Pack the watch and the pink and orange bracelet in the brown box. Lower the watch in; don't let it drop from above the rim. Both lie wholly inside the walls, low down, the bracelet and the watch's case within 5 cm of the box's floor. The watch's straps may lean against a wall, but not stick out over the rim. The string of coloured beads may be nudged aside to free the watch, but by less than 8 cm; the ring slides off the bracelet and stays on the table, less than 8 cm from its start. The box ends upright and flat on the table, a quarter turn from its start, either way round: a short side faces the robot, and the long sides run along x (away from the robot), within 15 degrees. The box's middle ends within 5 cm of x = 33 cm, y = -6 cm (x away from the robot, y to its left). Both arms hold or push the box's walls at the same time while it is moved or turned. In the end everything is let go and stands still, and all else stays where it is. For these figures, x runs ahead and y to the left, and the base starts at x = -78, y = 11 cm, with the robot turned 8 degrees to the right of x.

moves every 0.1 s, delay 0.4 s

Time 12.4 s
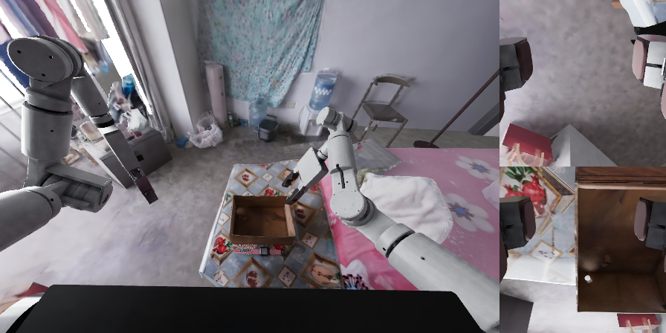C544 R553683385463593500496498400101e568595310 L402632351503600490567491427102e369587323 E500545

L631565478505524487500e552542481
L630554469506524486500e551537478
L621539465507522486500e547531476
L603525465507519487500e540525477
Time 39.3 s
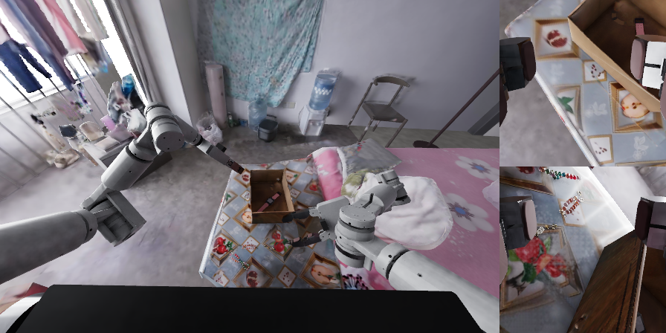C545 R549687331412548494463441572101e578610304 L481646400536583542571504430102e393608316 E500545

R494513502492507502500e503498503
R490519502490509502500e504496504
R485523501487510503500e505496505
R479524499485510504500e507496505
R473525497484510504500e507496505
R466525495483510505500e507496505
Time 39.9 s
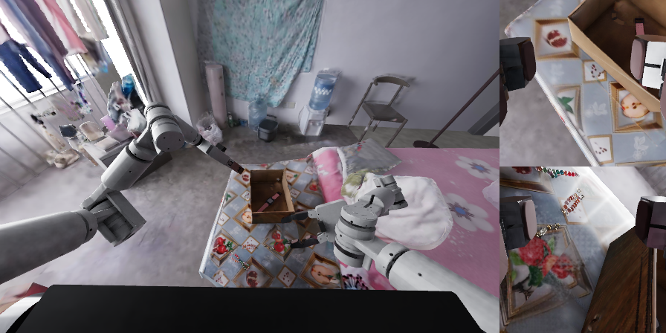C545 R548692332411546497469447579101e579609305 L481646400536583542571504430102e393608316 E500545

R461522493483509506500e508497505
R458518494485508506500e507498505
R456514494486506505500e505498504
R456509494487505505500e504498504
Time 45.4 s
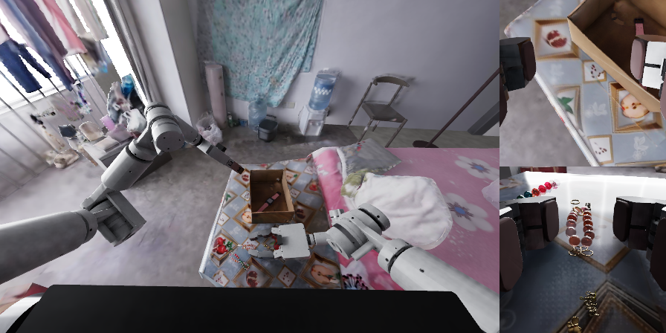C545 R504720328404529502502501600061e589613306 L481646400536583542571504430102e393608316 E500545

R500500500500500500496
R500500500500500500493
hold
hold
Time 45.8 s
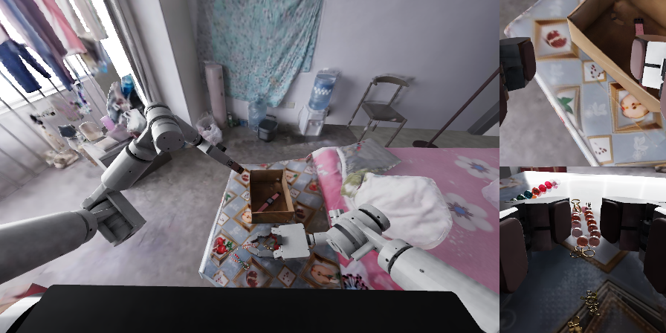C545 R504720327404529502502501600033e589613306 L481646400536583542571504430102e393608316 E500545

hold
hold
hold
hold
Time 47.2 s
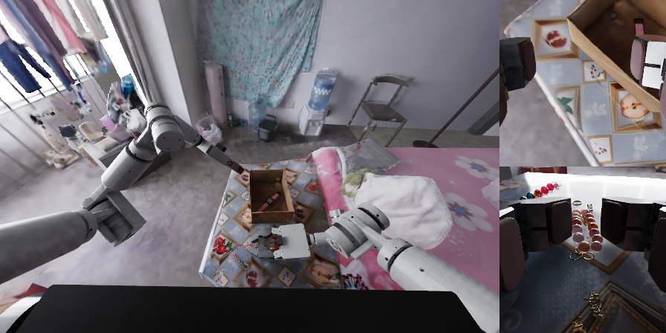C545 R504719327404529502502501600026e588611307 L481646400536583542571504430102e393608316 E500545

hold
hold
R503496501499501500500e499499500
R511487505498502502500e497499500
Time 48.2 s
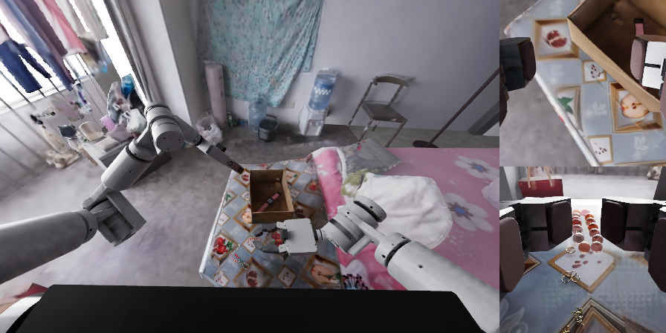C545 R511705331403525505506503600026e584606309 L481646400536583542571504430102e393608316 E500545

R517461507505499502500e494500497
R509477502503499501500e496500498
R503492500e499501499
hold
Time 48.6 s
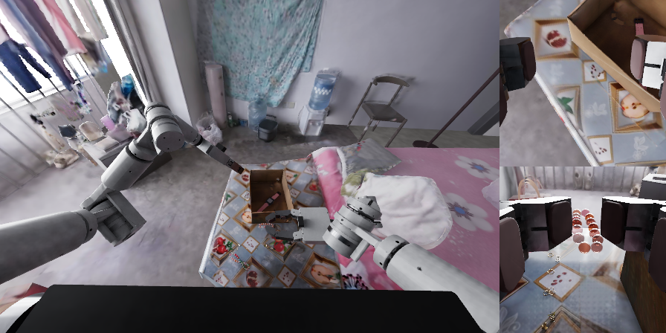C545 R524683339402519510510499599026e580605308 L481646400536583542571504430102e393608316 E500545

hold
hold
hold
R500502504500499499500e500499500
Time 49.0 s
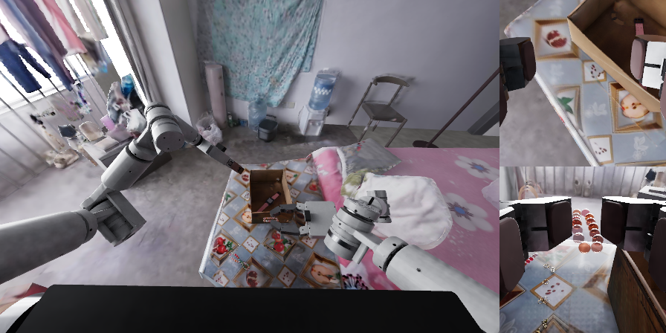C545 R527675340402517510509495599026e578605307 L481646400536583542571504430102e393608316 E500545

R500505515500498496500e499497502
R500507529500497492500e497493503
R500508541500497488500e497490504
R498507549500496486500e496488505
R495504553500497484500e497487505
R493501553500498484500e495487505
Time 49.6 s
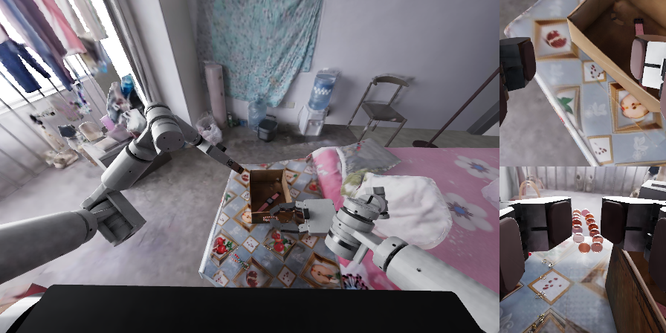C545 R528677345403522508507496600026e578604308 L482646400536583542571504430102e393608316 E500545

R490499549500499485500e498488505
R488499541500500486500e497490504
R489499533500500489500e499492503
R491500524499500492500e501494504
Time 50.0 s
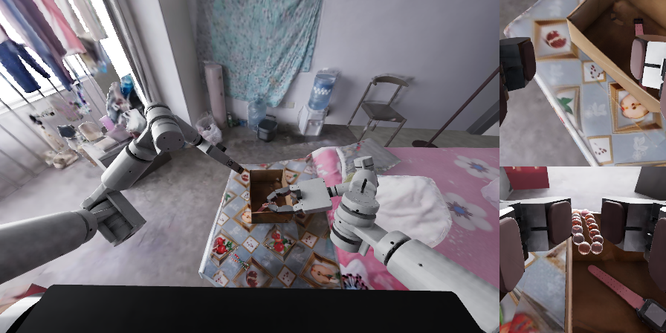C545 R527680367409542504503497600026e577600310 L481646400536583542571504430102e393608316 E500545

R495500513499500495500e500496502
R498500504e498498500
hold
hold
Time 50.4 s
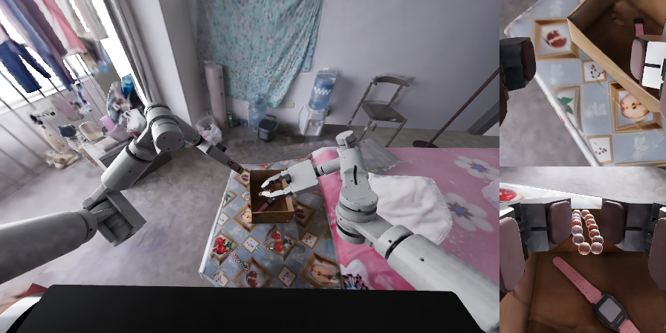C545 R522679384419558503503498600026e575596311 L481646400536583542571504430102e393608316 E500545

hold
hold
R500509501500500499500e499503499
R500533503500501497500e504509497
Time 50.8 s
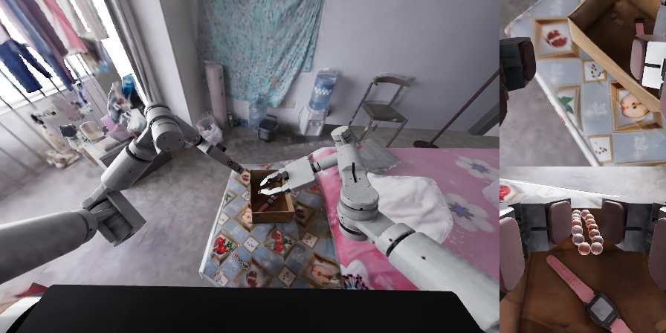C545 R521680386421561503503498600026e576595312 L481646400536583542571504430102e393608316 E500545

R500557502500501494500e508516496
R499566498500501494500e510519494
R499560495500501495500e510518494
R498539495500500497500e507512496
R499516497e503505499
R500503498
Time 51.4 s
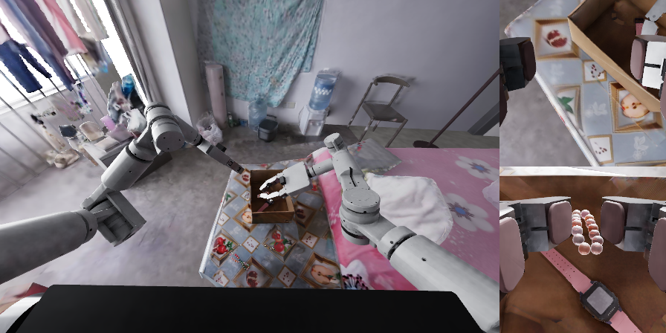C545 R521696388425565505504497600026e578599311 L481646400536583542571504430102e393608316 E500545

hold
hold
hold
hold
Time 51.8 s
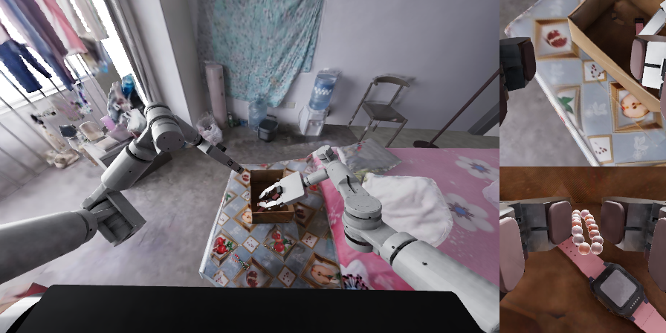C545 R521710386427569505504497600026e582603309 L481646400536583542571504430102e393608316 E500545

R500506501
R500512501500500499500
R501509500500500499518
R500506499500500500518
R500503500500500500516
R501500500500500500511e500495503
R501496500e496493502
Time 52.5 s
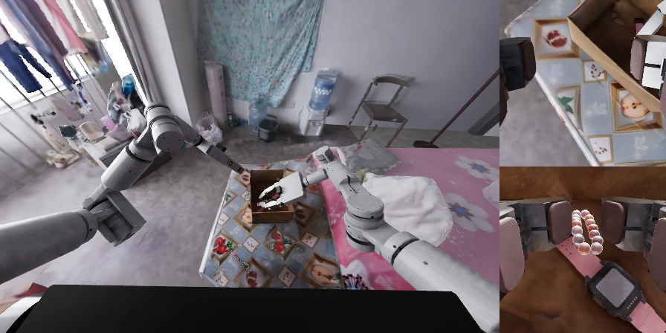C545 R520712387428569506504496600032e583604310 L481646400536583542571504430102e393608316 E500545

R496490500
R498478500
R500467500
R499457502
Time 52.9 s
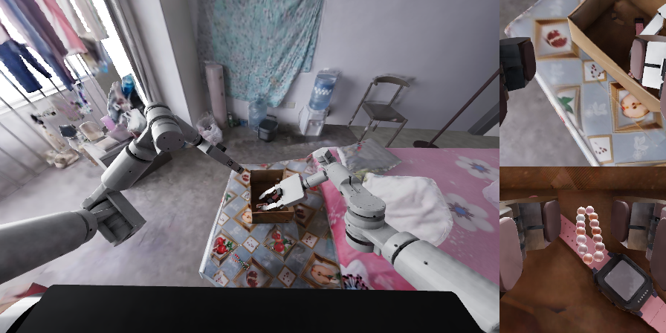C545 R521715386428569505504497600054e583603310 L482646400536583542571504430102e393608316 E500545

R499450502
R500453502500500500540
R501460501500500500540
R513466501500500500521e495494500
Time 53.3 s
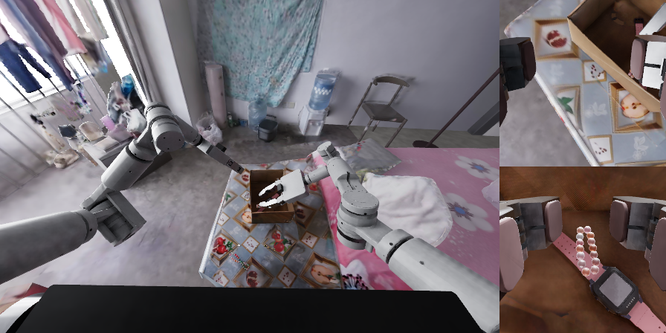C545 R521703386427569505504498600053e576599310 L481646400536583542571504430102e393608316 E500545

R524471501500500500509e504498503
R532478500
R533479500
R519488501
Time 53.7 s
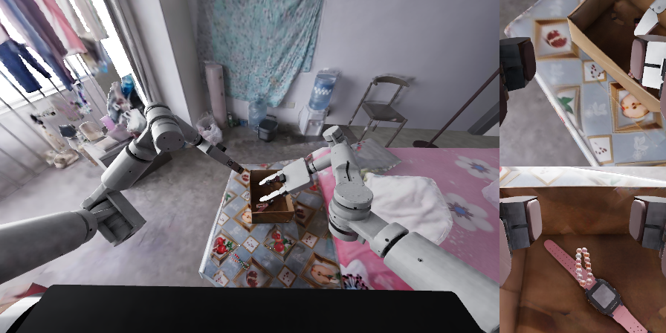C545 R521684386427568504504498600095e569591310 L481646400536583542571504430102e393608316 E500545

R505497502
hold
hold
hold
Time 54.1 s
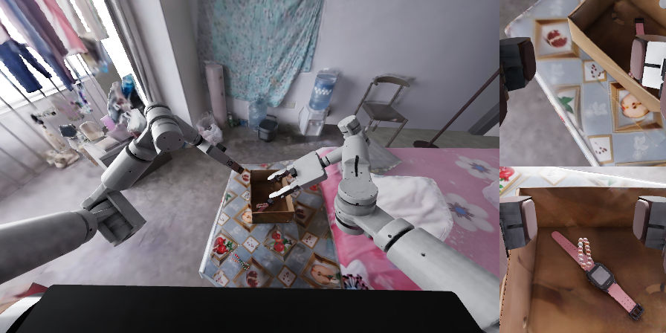C545 R534675385427569504504498600101e572589312 L482646400536583542571504430102e393608316 E500545

hold
hold
hold
hold
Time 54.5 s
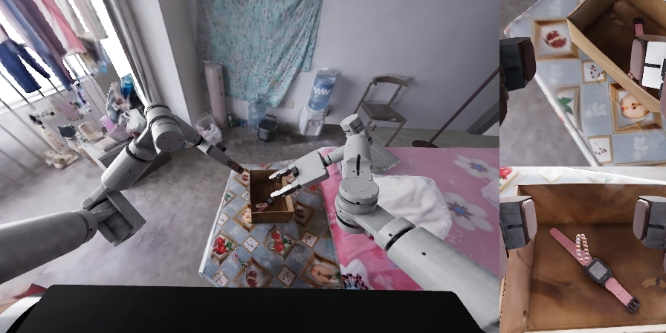C545 R534674386428569505504498600101e573589313 L481646400536583542571504430102e393608316 E500545

hold
hold
hold
hold
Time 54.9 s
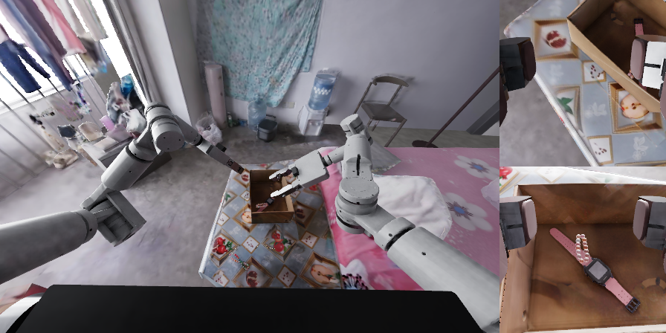C545 R534674386428569505504498600101e573589313 L481646400536583542571504430102e393608316 E500545

hold
hold
hold
hold
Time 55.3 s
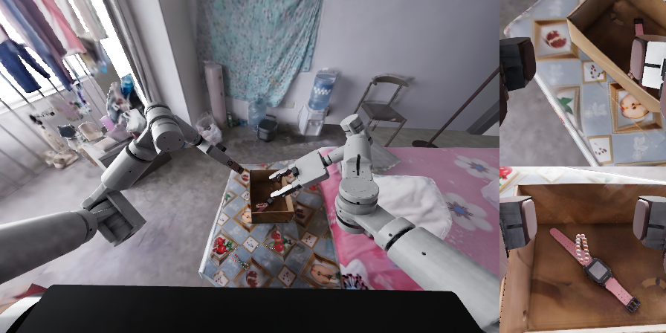C545 R534674386428569505504498600101e573589313 L481646400536583542571504430102e393608316 E500545

done
